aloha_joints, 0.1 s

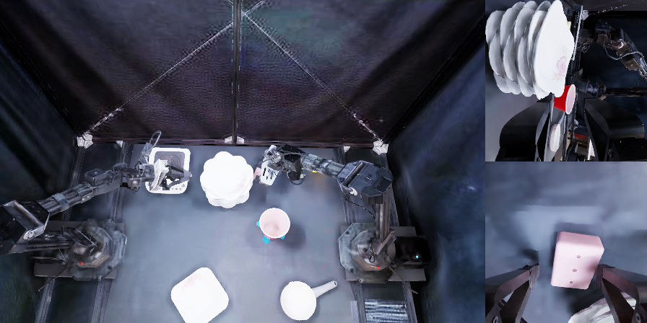R joints -42 24 12 9 41 149, 297 -104 18, 8 23 -97, -96 29 -1, 61. L joints 55 -17 56 77 -37 -146, 207 155 187, 23 -89 -40, 9 -39 92, 23. Camera -236 5 1243, 43 -3 -90, 1 -100 3
[0.955, -0.302, 0.976, 1.351, -0.651, -2.550, 0.38, -0.736, 0.419, 0.202, 0.156, 0.720, 2.600, 1.00]

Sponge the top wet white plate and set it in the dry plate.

[0.944, -0.247, 0.989, 1.252, -0.665, -2.442, 0.37, -0.733, 0.408, 0.221, 0.158, 0.724, 2.604, 0.94]
